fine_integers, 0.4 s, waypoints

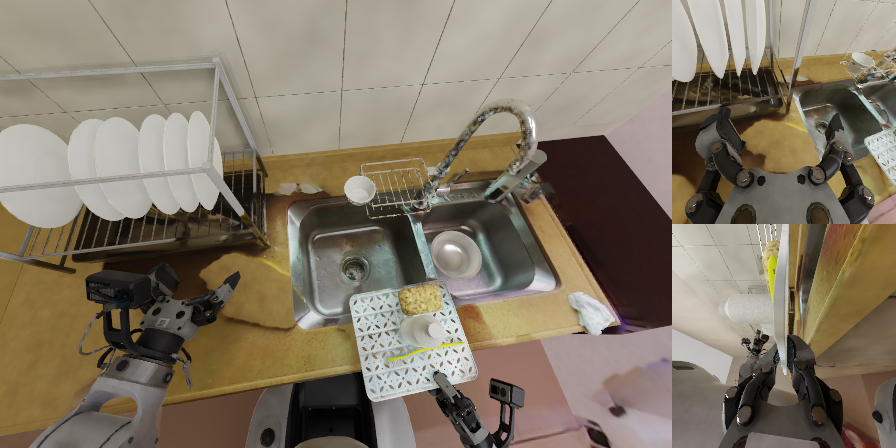R 146 -213 48, 88 48 3, 3 2 -100, 6. L 345 232 207, 94 -18 -30, -14 -98 13, 116. Camera 235 13 637, 41 -4 -91, -3 -100 3
14636,-21345,4817,-13752,8234,-8438,641,34479,23245,20720,23850,-586,17347,11606

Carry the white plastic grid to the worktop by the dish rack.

15789,-19584,8643,-13964,7493,-7792,0,30741,21492,19580,22553,3373,13627,9813
